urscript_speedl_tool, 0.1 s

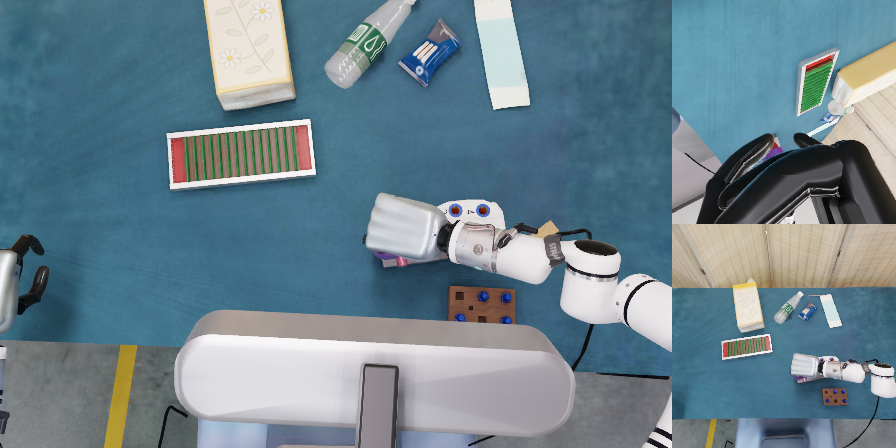R 91 994 161, -3 96 -26, -97 3 24, 13, tips -20 105 106, -41 119 136, -43 79 92, -54 79 74, -68 84 61. L -414 931 125, 62 67 40, -6 -47 88, 16, tips 28 98 114, 53 114 133, 49 78 87, 63 78 74, 72 83 55. Camera 1117, 0 98 19, 100 0 0

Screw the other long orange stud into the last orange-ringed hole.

speedl(in_tool([-0.001, 0.005, 0.014, 0.41, 0.02, 0.12]), a=5) # right
rq_move(255) # right
set_thumb([0.000, 0.000, 0.000]) # right
set_index([0.000, 0.000, 0.000]) # right
set_middle([0.000, 0.000, 0.000]) # right
set_ring([0.000, 0.000, 0.000]) # right
set_little([0.000, 0.000, 0.000]) # right
speedl(in_tool([0.000, 0.000, 0.000, 0.00, 0.00, 0.00]), a=5) # left
rq_move(209) # left
set_thumb([0.000, 0.000, 0.000]) # left
set_index([0.000, 0.000, 0.000]) # left
set_middle([0.000, 0.000, 0.000]) # left
set_ring([0.000, 0.000, 0.000]) # left
set_little([0.000, 0.000, 0.000]) # left
